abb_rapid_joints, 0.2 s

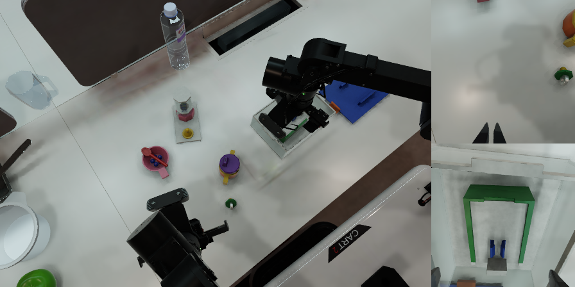R joints 34 132 130 -89 10 -63, 380 -77 101, 5 -15 -99, 99 15 2, 84. L joints 9 70 62 -58 13 21, 284 312 155, 38 -15 -91, -26 -96 6, 4. Camera 206 291 772, 30 -21 -93, -57 -82 0
T_ROB_R: MoveAbsJ [34.2,132.2,130.2,-88.6,9.8,-63.2], vmax, fine, tool0;
T_ROB_R: g_MoveTo 83.6;
T_ROB_L: MoveAbsJ [9.4,70.1,62.4,-58.0,12.7,21.5], vmax, fine, tool0;
T_ROB_L: g_MoveTo 4.5;

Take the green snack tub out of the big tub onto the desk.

T_ROB_R: MoveAbsJ [33.8,134.0,128.7,-87.0,10.0,-62.5], vmax, fine, tool0;
T_ROB_R: g_MoveTo 82.4;
T_ROB_L: MoveAbsJ [9.3,70.1,62.4,-58.0,12.6,21.4], vmax, fine, tool0;
T_ROB_L: g_MoveTo 4.0;
